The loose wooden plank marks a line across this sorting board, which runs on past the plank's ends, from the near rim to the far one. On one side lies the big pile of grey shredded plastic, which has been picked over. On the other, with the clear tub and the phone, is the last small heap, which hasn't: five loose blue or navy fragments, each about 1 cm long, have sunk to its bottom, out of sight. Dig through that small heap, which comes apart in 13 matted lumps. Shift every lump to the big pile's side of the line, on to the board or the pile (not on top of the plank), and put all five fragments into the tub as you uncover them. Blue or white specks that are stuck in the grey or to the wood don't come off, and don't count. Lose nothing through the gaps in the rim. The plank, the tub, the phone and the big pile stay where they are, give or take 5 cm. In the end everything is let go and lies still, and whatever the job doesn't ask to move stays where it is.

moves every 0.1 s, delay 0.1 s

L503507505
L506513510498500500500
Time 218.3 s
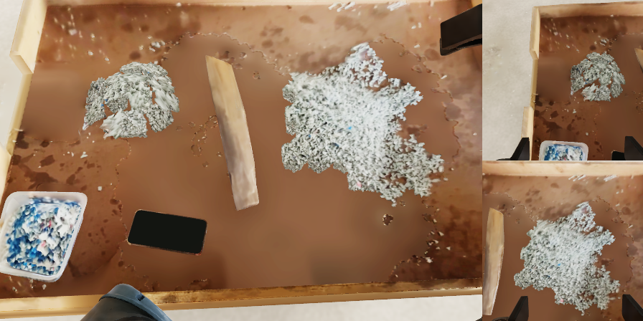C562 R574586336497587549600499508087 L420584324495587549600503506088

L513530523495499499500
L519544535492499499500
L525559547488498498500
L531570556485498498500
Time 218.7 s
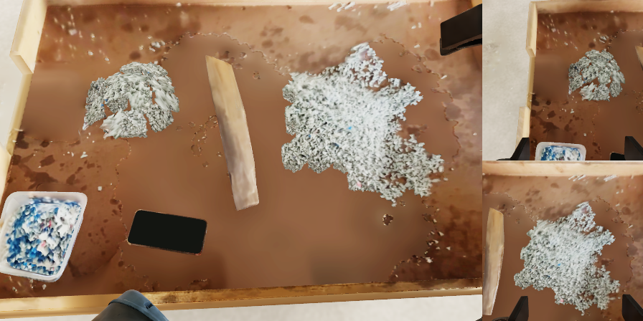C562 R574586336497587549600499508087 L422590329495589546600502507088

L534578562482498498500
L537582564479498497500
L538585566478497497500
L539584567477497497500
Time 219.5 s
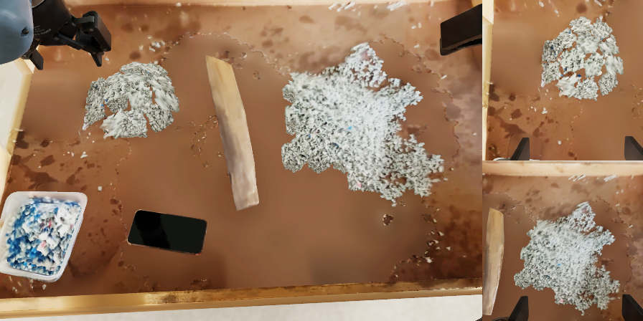C562 R574586336497587549600499508087 L439628360499599514599500511088

L529564549487499499500
L523552540490499499500
L515535526494499499500
L509521516497499500500
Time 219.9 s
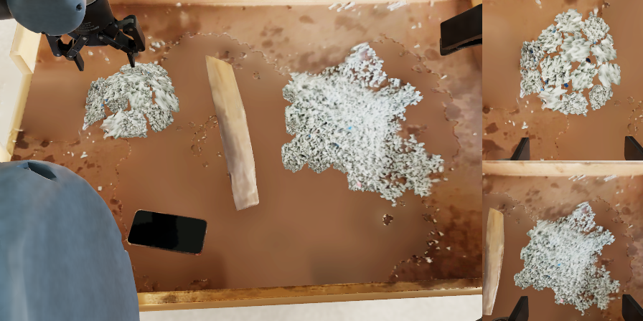C562 R574586336497587549600499508087 L446644372500600502599500512088

L505512508
L503505505
L501502502
hold
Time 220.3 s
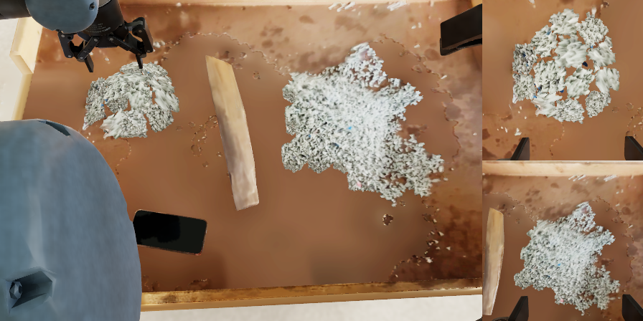C562 R574586336497587549600499508087 L448648375500600500599500512088

hold
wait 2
L495506503500511500500
L489513507499522500500
L483521511499542500500
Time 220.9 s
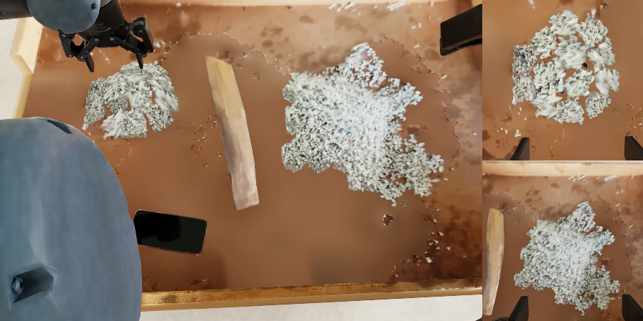C562 R574586336497587549600499508087 L448649375500600500599500510088

L477527513499558500500
L475529515500570500500
L474531515500577499500
L474532515500581499500
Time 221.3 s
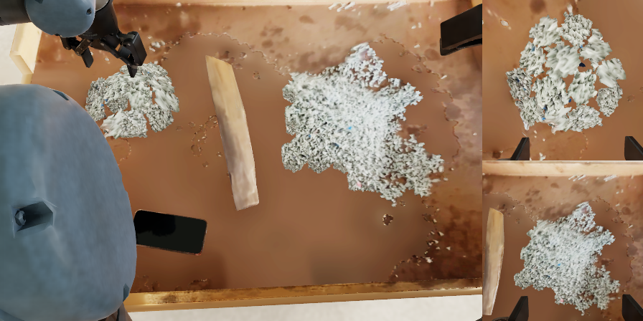C562 R574586336497587549600499508087 L443654379500600500595500468088

L473533515500583499500
L474532515500574500500
L475531515500566500500
L481523511500547500500
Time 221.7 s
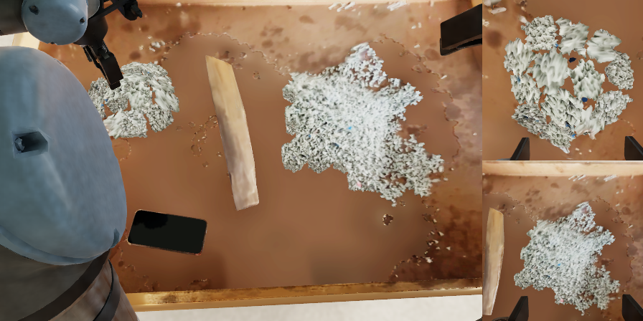C562 R574586336497587549600499508087 L437662382500600500555500417088

L487515507500530500500
L492509504500516500500
L496504502500508500500
L498502501500504500500
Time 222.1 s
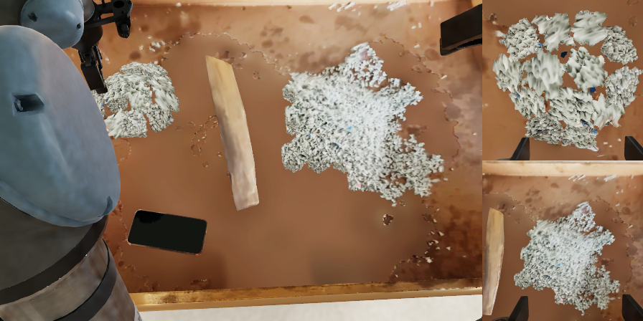C562 R574586336497587549600499508087 L433666384500600500527500404088

hold
hold
hold
hold
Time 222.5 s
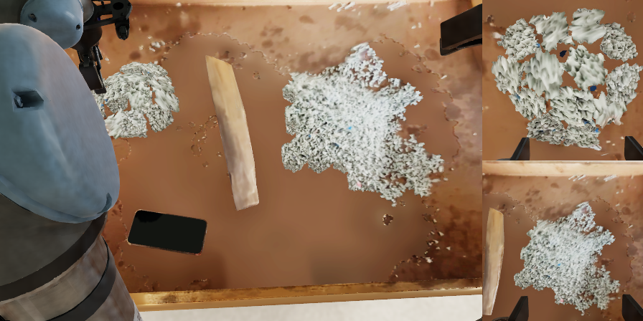C562 R574586336497587549600499508087 L433667384500600500524500403088

hold
hold
L494501497500499500483
L489503494500499500483
L476507488500499500483
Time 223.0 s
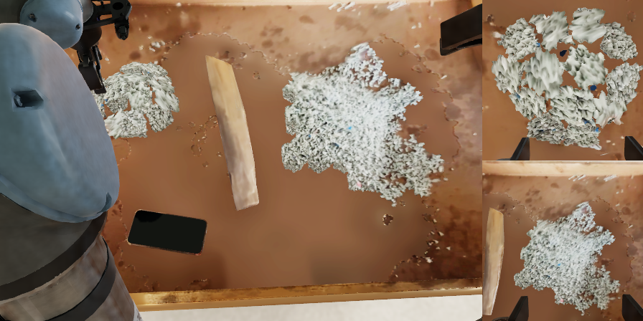C562 R574586336497587549600499508087 L432667384500600500524500403088

L466510482
L457513478500500500490
L451516475
L459528479
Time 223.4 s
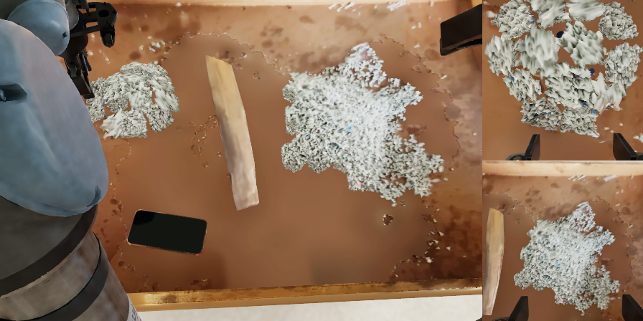C562 R574586336497587549600499508087 L425669381500600500525500403071

L469539484
L481548490
L489556494
L495552496
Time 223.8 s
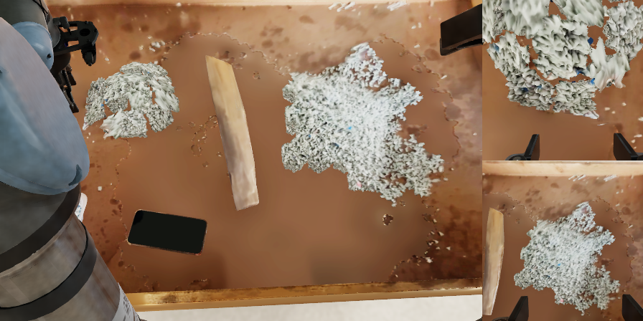C562 R574586336497587549600499508087 L417677377500600500525500403071

L498547497
L503538499
L508530500
L515521503
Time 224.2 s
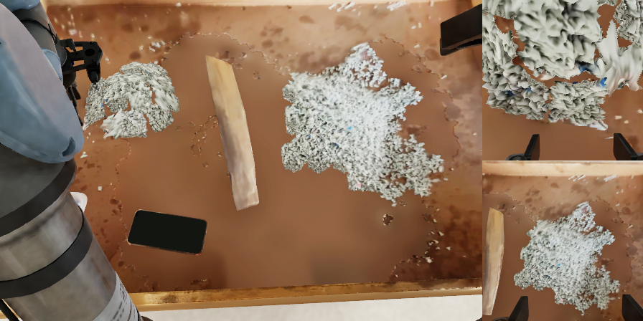C562 R574586336497587549600499508087 L416689376500600500525500403071

L521513504
L523508505
L524504505
L518502504
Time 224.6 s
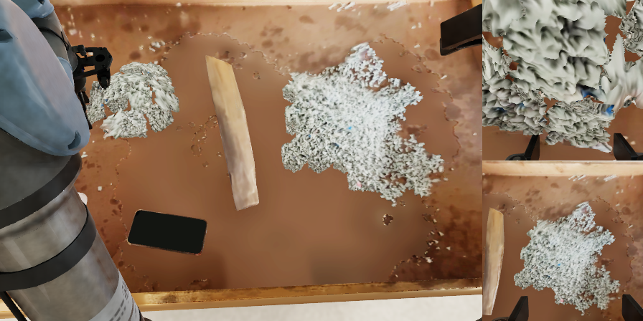C562 R574586336497587549600499508087 L420692377500600500525500403071

L513501503
L508500502
L504500501
L502500500
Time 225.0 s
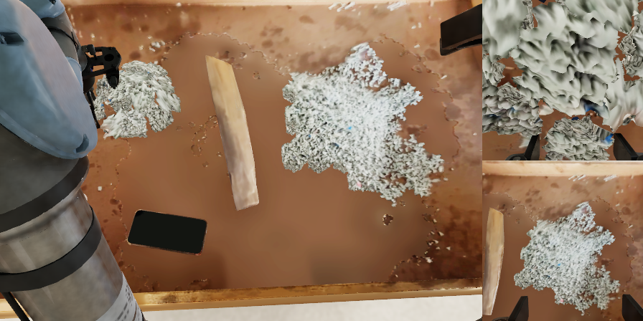C562 R574586336497587549600499508087 L423693378500600500525500403071

hold
hold
hold
L499501499500500500460
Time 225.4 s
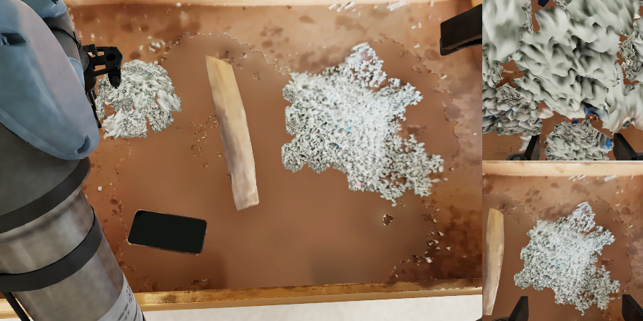C562 R574586336497587549600499508087 L424693378500600500525500403071

L499501500500500500460
L499501500500500500460
hold
L500501500500500500460
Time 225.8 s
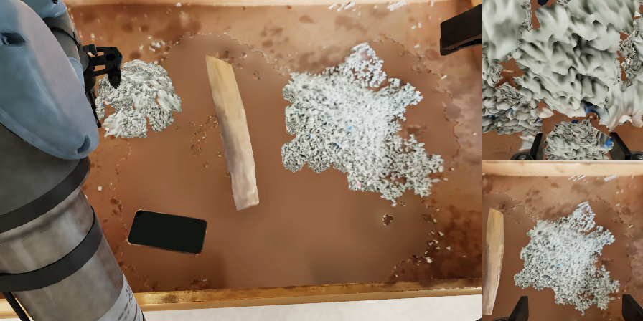C562 R574586336497587549600499508087 L424693378500600500525500403057

L500501499500500500460
L500499498500500500460
L501496497500500500460
L501496498500500500460
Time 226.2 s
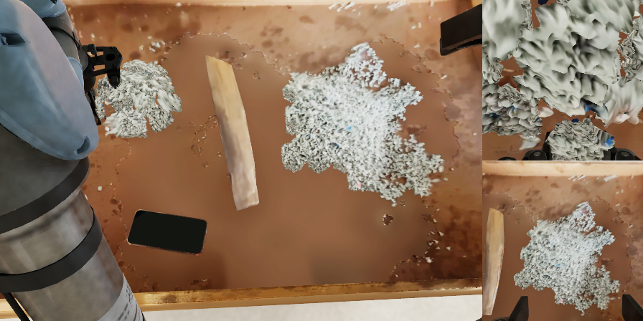C562 R574586336497587549600499508087 L424693378500600500525500403047

L501496499
L501497499
L500497500
L500498500
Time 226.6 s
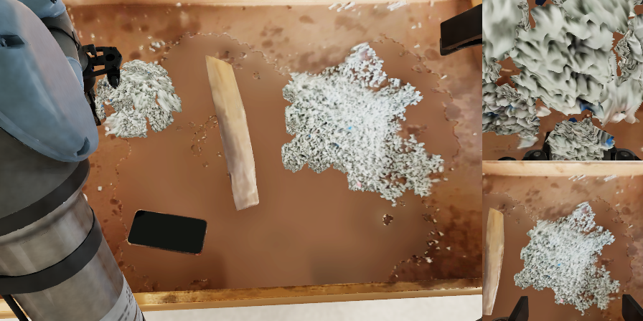C562 R574586336497587549600499508087 L424692378500600500525500403046

L500498500
hold
hold
hold
hold
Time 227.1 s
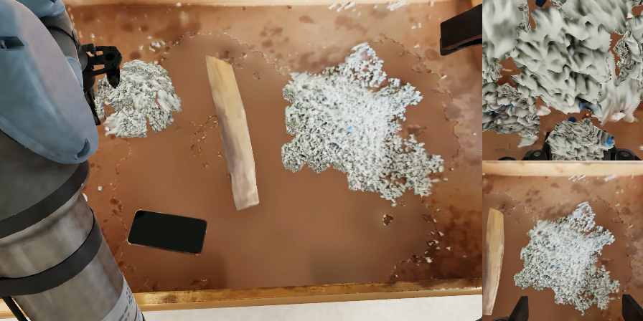C562 R574586336497587549600499508087 L424691377500600500525500403046

hold
L500492500
L500484500
L500466501
L500450501
L512434505
L525424508
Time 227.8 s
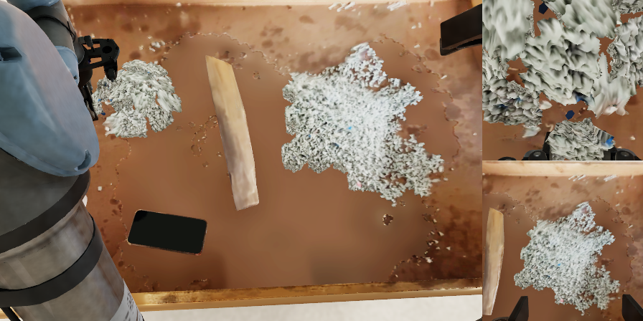C562 R574586336497587549600499508087 L424685377500600500525500403046

L551438514
L573456520
L590474524
L601488527
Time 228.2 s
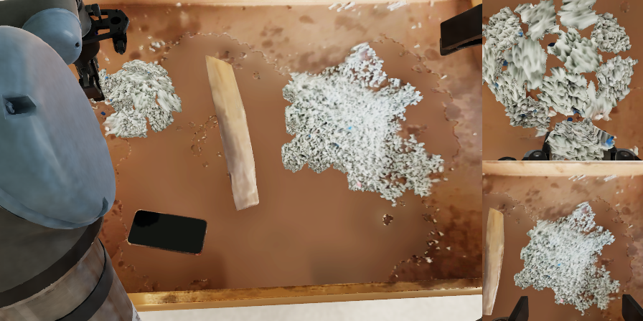C562 R574586336497587549600499508087 L434670380500600500525500403046

L607496528
L609501528
L611503529
L611503529
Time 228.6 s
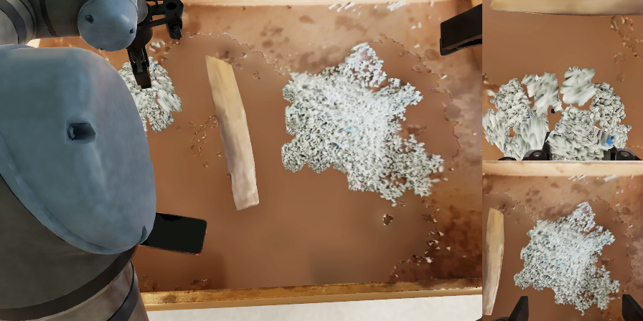C562 R574586336497587549600499508087 L459668387500600500525500403046

L611504529
L611504529
L611505529
L611505528
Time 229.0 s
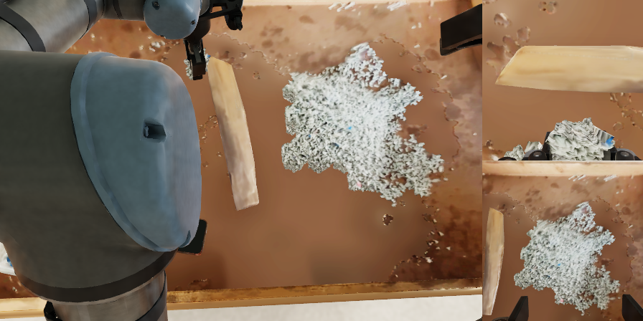C562 R574586336497587549600499508087 L485668395500600500525500403046

L599524525
L587543522
L562557515
L540566509
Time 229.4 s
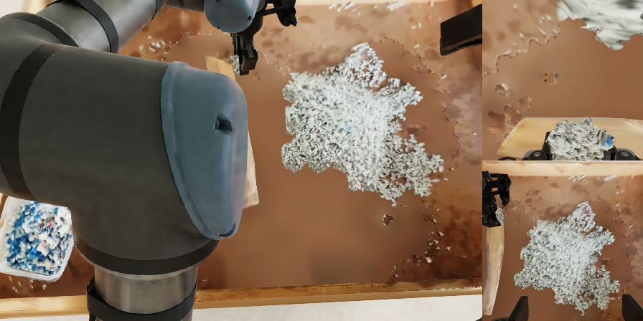C562 R574586336497587549600499508087 L510673401500600500525500403046

L522558505
L511549503
L505534501
L502522500
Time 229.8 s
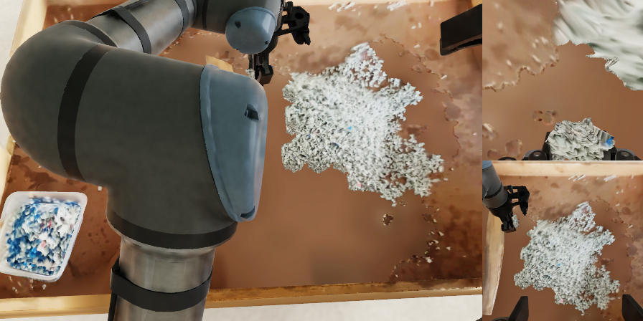C562 R574586336497587549600499509087 L517686403500600500525500403046

L501513500
L501507499
L501505499
L501503499
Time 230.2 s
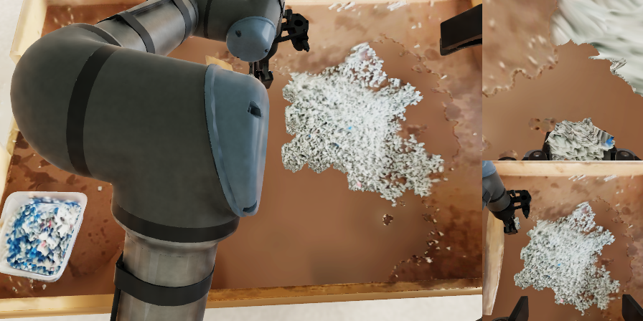C562 R574586336497587549600499509087 L517690403500600500525500403046

hold
hold
hold
hold
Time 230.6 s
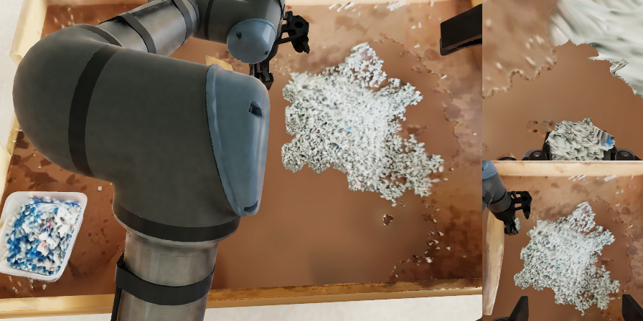C562 R574586336497587549600499509087 L517691403500600500525500403046

hold
L499498501500500500518
L500498501500500500518
L500490501500500500518
L500481501500500500518
